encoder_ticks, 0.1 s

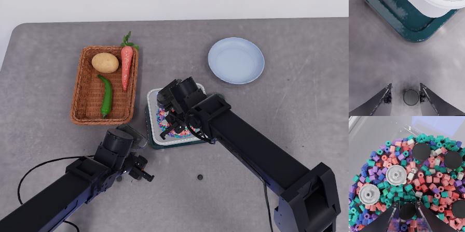R joints 32 126 102 -38 -3 -8, 448 -12 65, 35 29 -89, 65 -76 0, 14. L joints -27 99 55 -18 3 8, 338 108 41, 38 -28 -88, -60 -80 0, 24. Camera 143 4 774, 40 -1 -92, -4 -100 0
2407,3481,3209,1613,2011,1958,14,1738,3170,2673,1843,2082,2136,24

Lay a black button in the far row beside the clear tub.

2407,3478,3210,1609,2008,1953,0,1759,3167,2756,1747,2110,2183,23
